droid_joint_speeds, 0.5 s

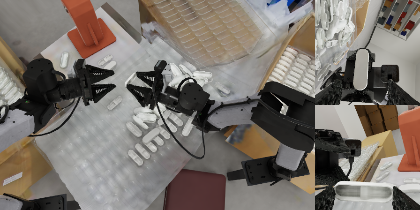R joints 52 113 47 68 -3 24, 315 14 180, 58 82 3, 76 -52 -38, 62. L joints -28 95 51 22 48 -96, 325 84 194, 20 -95 -25, 42 -15 90, 49. Camera -1 0 830, 33 -6 -94, -17 -99 0

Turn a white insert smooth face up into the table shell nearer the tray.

[0.00, 0.01, 0.00, 0.02, 0.01, 0.00, 0.39, -0.01, 0.01, 0.01, -0.02, 0.00, 0.01, 0.46]
